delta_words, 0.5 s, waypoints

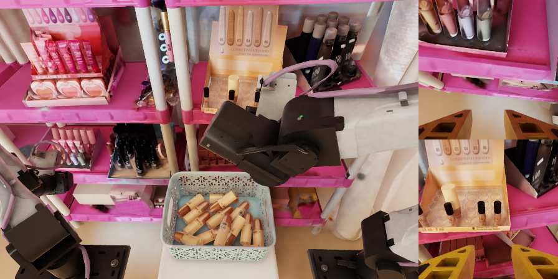R 107 323 386, 17 26 95, 98 0 -18, 30. L -491 665 482, -1 72 69, 100 -5 6, 26. Camera 740, -2 71 70, 100 3 0

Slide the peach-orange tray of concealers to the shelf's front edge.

R up 5 near 2 tipaway 3 cw 1 tipright 2 close 1 L right 1 up 28 away 7 tipaway 5 cw 6 tipleft 2 close 1
